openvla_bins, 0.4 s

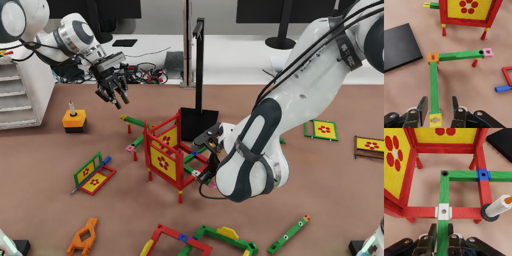R 37 155 1042, -38 47 79, 67 -45 59, 16. L -266 -93 1263, 49 84 23, -55 50 -67, 35. Camera 817, 1 -81 -59

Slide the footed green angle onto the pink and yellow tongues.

128 128 128 128 128 128 0 128 132 136 115 125 112 105
